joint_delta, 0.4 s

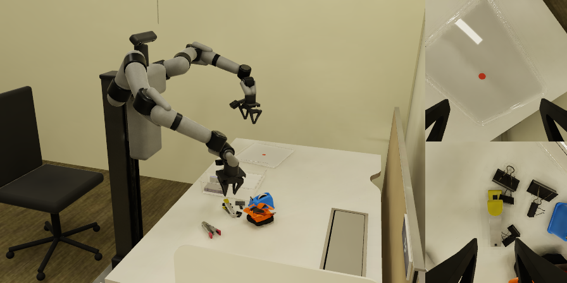R joints -57 43 -70 -72 -19 -22 -63, 464 -205 87, -8 9 -99, 73 68 1, 37. L joints -18 97 -19 -110 -16 -41 -64, 362 413 196, 0 0 -100, -71 70 0, 89. Camera 943 -1638 850, -34 88 -34, 93 36 0

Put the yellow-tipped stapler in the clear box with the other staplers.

R510492504511491496509499
